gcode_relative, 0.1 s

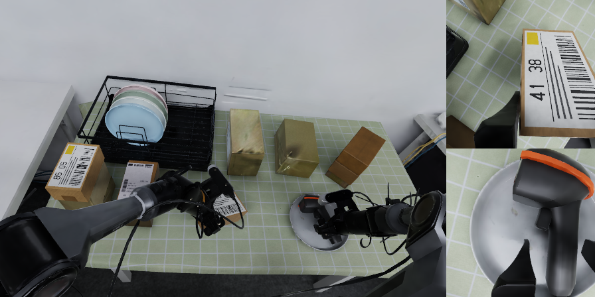R 256 -423 31, 32 6 -95, 18 -98 0, 70. L 292 -63 102, 18 -34 -92, -90 -44 -1, 82. Camera 0 4 765, 60 -16 -79, -12 -99 11

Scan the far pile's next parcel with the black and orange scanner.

T1 G91 G1 X-0.3 Y-0.3 Z0.1 A0.0 B-0.1 C0.2 S30.1
T2 G91 G1 X0.0 Y0.0 Z0.0 A0.0 B0.0 C0.0 S41.7
